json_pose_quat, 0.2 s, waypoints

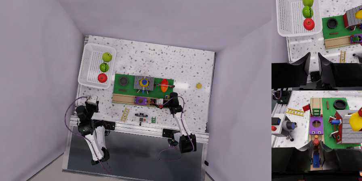R 247 -83 99, -3 93 -36, 100 3 0, 19. L 205 338 238, 75 -9 -65, -12 -99 -1, 26. Camera 274 52 1429, 4 1 -100, 13 -99 -1
{"right": {"position": [0.247, -0.083, 0.099], "rotation": [0.405, -0.575, -0.592, -0.393], "gripper": 0.019}, "left": {"position": [0.205, 0.338, 0.238], "rotation": [0.023, 0.907, -0.057, 0.416], "gripper": 0.026}}

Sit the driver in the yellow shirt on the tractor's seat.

{"right": {"position": [0.247, -0.083, 0.100], "rotation": [0.408, -0.573, -0.593, -0.392], "gripper": 0.007}, "left": {"position": [0.204, 0.338, 0.238], "rotation": [0.022, 0.908, -0.056, 0.415], "gripper": 0.025}}
